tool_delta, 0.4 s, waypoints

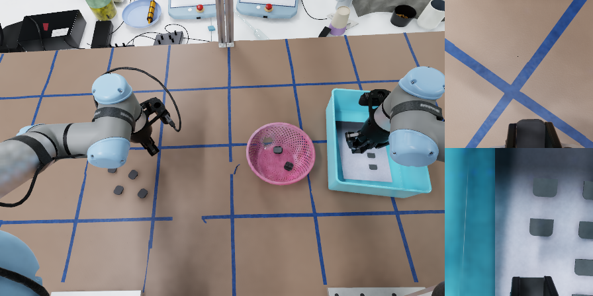R 379 748 334, 0 100 0, 100 0 -5, 23. L -261 752 352, 1 100 1, 61 0 -79, 25. Camera 806, -4 91 42, 100 5 0

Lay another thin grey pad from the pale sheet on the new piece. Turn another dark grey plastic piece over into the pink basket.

R487442425500500439490 L535545423511553489475
